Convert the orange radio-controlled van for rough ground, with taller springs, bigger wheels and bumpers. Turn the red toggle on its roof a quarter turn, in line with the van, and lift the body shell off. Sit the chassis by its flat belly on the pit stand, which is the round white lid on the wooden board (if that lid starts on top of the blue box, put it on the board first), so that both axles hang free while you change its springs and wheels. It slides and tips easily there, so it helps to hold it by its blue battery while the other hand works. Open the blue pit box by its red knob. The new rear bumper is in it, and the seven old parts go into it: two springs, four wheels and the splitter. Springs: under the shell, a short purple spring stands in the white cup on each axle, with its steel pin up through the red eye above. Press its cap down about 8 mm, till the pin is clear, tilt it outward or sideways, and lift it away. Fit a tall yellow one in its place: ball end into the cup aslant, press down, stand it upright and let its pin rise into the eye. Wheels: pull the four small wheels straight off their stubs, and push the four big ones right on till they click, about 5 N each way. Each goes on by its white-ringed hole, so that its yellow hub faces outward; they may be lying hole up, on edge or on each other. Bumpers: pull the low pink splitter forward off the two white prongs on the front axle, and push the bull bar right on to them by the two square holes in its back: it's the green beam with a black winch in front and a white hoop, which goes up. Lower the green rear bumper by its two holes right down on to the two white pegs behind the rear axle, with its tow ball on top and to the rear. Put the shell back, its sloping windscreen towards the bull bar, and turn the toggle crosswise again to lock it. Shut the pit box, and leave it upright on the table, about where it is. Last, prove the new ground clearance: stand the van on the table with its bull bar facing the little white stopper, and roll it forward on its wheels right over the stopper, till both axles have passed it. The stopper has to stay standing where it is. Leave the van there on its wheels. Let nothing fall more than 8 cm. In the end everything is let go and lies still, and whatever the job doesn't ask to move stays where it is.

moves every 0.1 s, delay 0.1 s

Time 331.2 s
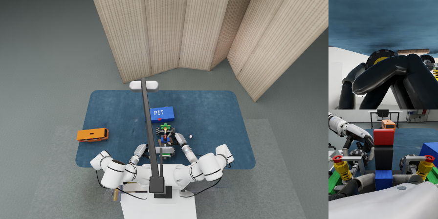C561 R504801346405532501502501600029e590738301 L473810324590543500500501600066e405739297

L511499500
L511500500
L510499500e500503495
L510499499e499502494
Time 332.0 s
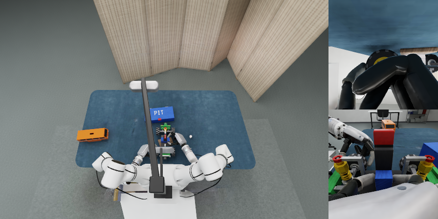C561 R504801346405532501502501600029e590738301 L480810324591542500500500600066e408742296

L505499499
L504499499e498500496
L503499499e497500496
L503498499
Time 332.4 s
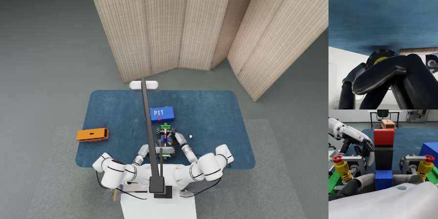C561 R505801346405532502502501600029e590738301 L481810325590543500500500600066e408742295

L503498498
L503498498
L503498499
L503499499
L502499499
L502499499
L502499499
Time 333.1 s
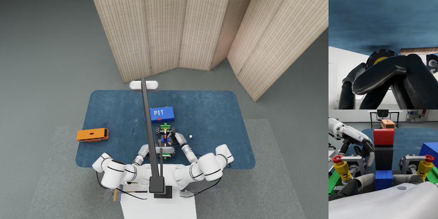C561 R505801346405532502502501600029e590738301 L481810324591542500500501600066e407742295

L502499499
L502499499
L502499499
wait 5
L501499500500500499531
L501499500500500499531
L502499500500500500519
L495503502500498501505
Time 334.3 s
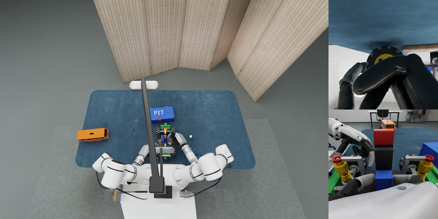C561 R505801346405532502502501600029e590738301 L483809324591541498502500600083e408742294

L496502502
L497501501
hold
L488499501
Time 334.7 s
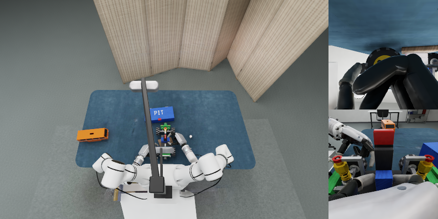C561 R505801346405532502502501600029e590738301 L482810324591541499500500600084e407742294

L478497501
L470490502
L469484501500500501500
R500499501500498500490 L466486504500500504508
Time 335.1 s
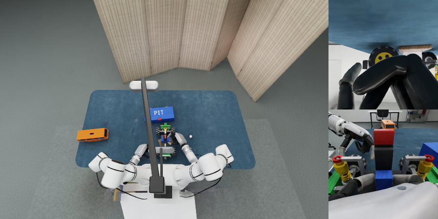C561 R505801346405532502502501600029e590738302 L473807324591541500500501600084e402738295

R500498501500496500490 L465491507500500506508
R501498502501496500490 L465493508500500507505
R501498502 L476495505500500504500
R502498503501494500490 L475495506500500504500e487483500
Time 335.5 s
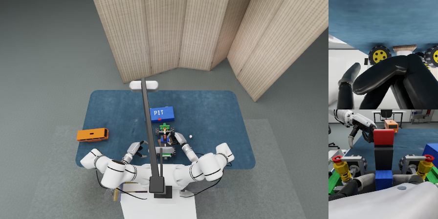C561 R504801346405532498498501600029e590736303 L461803326588547500500501600088e396729298

R502498504501491500490 L470495507500500506500
R503498506502489499490 L463494510500499507500
R503498505501493499490 L476496506500499505500
R503498505502493499490 L475496505500500505500
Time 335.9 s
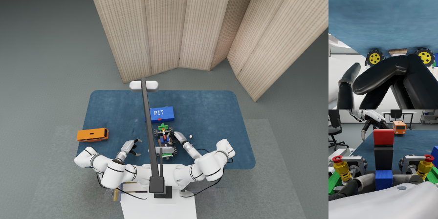C561 R504801346406531487487502599029e591732308 L449801329585553500499501600088e390721298

R502498505501491500490 L470495506500500505500
R502499506502490499490 L463494509500499507500
R502499505502493500490 L475496506500500505500
R503499505502493500490 L475496506500500505500
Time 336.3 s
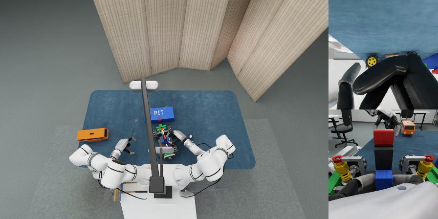C561 R504801347408531475474501596029e590728314 L436799332580560502497501600088e387713300

R503498505501491499490 L470496506499500506500
R502498506502489499490 L463495508500500508500
R502499505502493500490 L475497506500500506500
R502500504502495500490 L475496506500500505500
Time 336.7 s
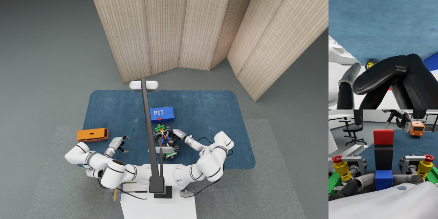C561 R504801347412531464463501593029e588725318 L426797334575566502497502600088e386707301

R502501504501496500490 L470495507499500505500
R501502504502496499490 L463494509500499508500
R501502503501497499490 L475496506500500506500
R502501503501499499524 L475497506500500505500
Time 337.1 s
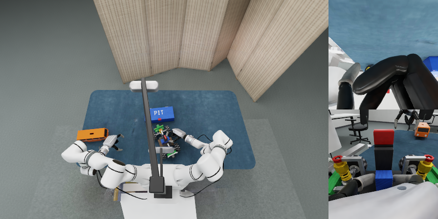C561 R504801348414531459456500590029e586725320 L413795337569572502495502600088e385700301

R503501503501500499524 L469497507500500506500
R503501503500500499519 L463495509500499508500
R502500503500501500506 L474497506500500506500
R501499502 L475497507500500506500
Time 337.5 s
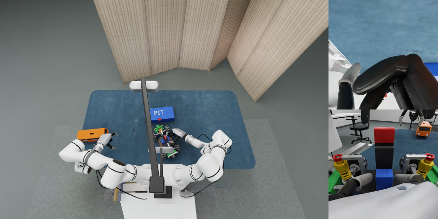C561 R504802348415532458456500590041e586724321 L401794339563578503494501600088e384696301

R501499502 L470498508499500507500
R500498501 L463497511499499508500
L474498508500499506500
L475499508500499507500e498495496
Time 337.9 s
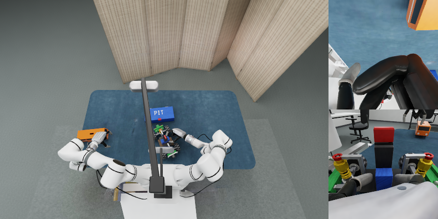C561 R505802348415532458456500590041e586724321 L390793342556583503493502600088e384694302

L470500509499500508500
L463499512500499509500
L474499508500499506500
R507496504 L475499508500499506500
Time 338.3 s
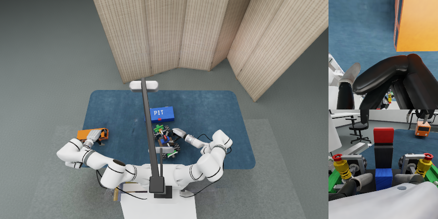C561 R505801348415532458456500590041e586724321 L378793346547588503492501600088e384692301

R514492507 L470500509499500508500
R519490509 L465500512500499509500
R513493505 L477501509500500506500
R517495508501500497500 L477501507499499506500
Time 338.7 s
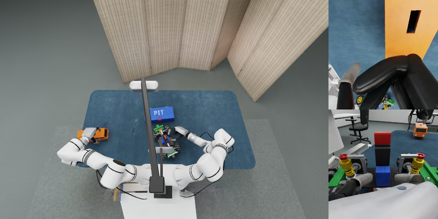C561 R510798351414532459457500590041e588720322 L366792350538593503491500600088e384693301

R524495511501500496500 L470502508499499508500
R530494515502501495500 L465501511500499509500
R521496510502501496500 L476501508500499506500
R522496511 L475501506499499506500
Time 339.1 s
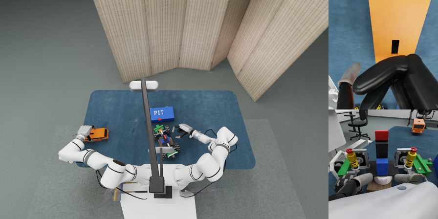C561 R519796356416537461458500591041e591715322 L355793353528596503490500599088e384696302

R527496513500501498500 L470501509499499508500
R532497517502501496500 L466501509499499509500
R523497511501500497500 L476502506499499506500
R519498509 L489502501499500503500
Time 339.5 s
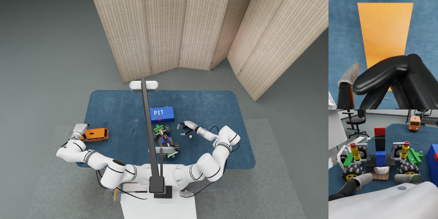C561 R529794362416539462459500591041e593712322 L344793357518598503488500599089e385699301

R517498508501500498500 L498501500
R517499508
R514499506
R511500505
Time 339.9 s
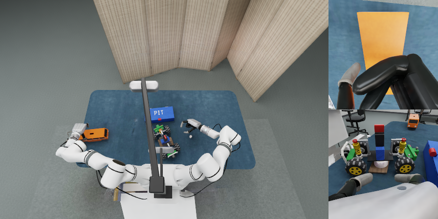C561 R535793365417541463459500591041e593711322 L342793357516599502488500599089e385700301

R508500503
R507501501
R506501501500500499500
R506501502
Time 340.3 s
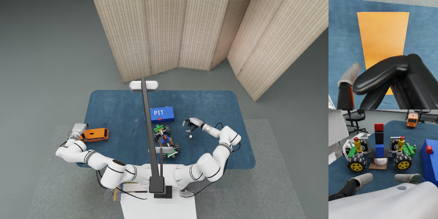C561 R539792367417542463459500591041e594712322 L342793357516599502488500599089e385700301

R506500503
R505501502
R502501499
R500502498
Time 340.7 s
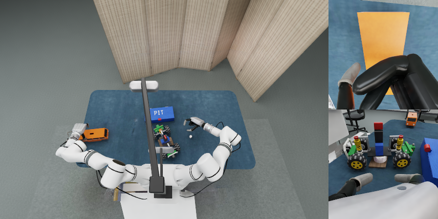C561 R541792369417542464460500592041e594712322 L342793357516599502488500599089e385700301

R499502498
R499502498
R500502498
hold
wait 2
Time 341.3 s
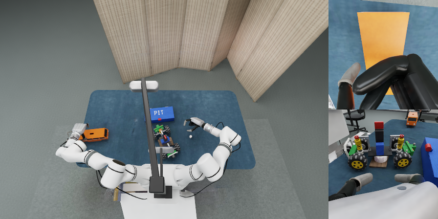C561 R541792368417542463460500591041e594712322 L342793357516599502488500599089e385701301

hold
L500507500
L499513500
L500514499
L500510500
L500505501
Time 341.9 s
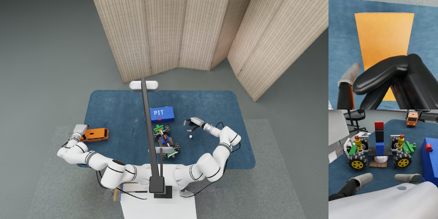C561 R541792368417542463459500591041e594712322 L342797357516599501488501599089e385705300

L500504501
L500505501
L500507501
L500507501
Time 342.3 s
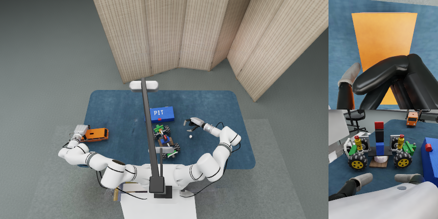C561 R541792368417542463459500591041e594712322 L342800357516599501488500599089e385708299

L500506501
L500503500501500500460
L500500500501500500460
L500499501501500500460
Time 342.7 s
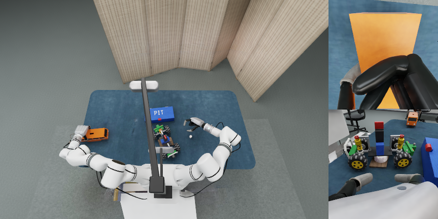C561 R541792368417542463459500591041e594712322 L342802357516599502488500599077e386711298

L500499502500500500460
L500499501500500500460
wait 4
L502486501
L504473501
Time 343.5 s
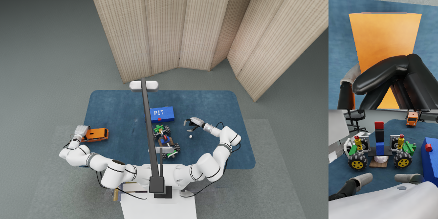C561 R541792368417542463459500591041e594712322 L342801356516599501488501599077e386709299

L516471505502504500490
L528479505502507500490
L535485503501507498490
L520489502501504499490
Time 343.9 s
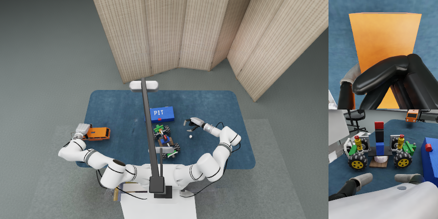C561 R541792368417542463459500591041e594712322 L350793357516599501495500600077e385697303

L520490503501504499490
L528489501500506500490
L536486504500508500490
L522491502500504499490
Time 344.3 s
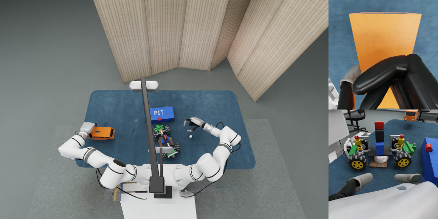C561 R541792368417542463459500591041e594712322 L360789357516599499503500600077e386690305

L521491502501504499490
L526489501500506500490
L535486503501508499490
L521491502501505500490
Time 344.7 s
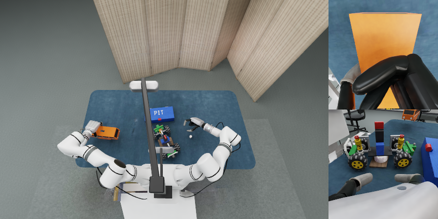C561 R541792368417542463459500591041e594712322 L371785358516599498511500599077e388684308

L521492501500504500490
L527489501500506500490
L534487502500508499490
L520492501500505500490
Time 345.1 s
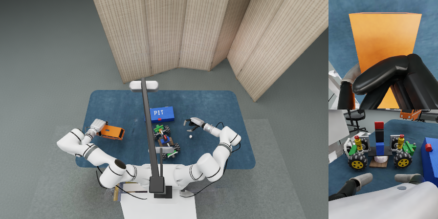C561 R541792368417542463459500591041e594712322 L382781359516599497520500598077e390678309

L521491502501504500490
L527489501500506500490e504485498
L535487502500507499490
L521491503501504500490
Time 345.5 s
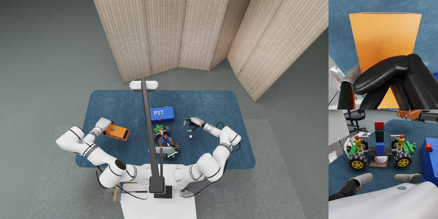C561 R541792368417542463459500591042e594712322 L393778359516599495528500596077e393673310

L522492502500505500490
L527489501500506500490
L535487502501508500490
L521492502500505500490
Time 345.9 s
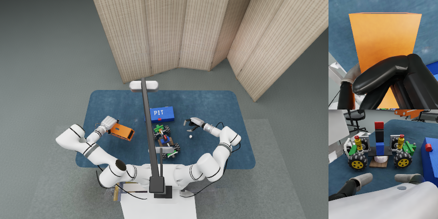C561 R541792368417542463459500591042e594712322 L404774360515599494536500593077e395668310

L522492502500504499490
L527490502500506500490
L535487502500508499490
L522491502500505500490
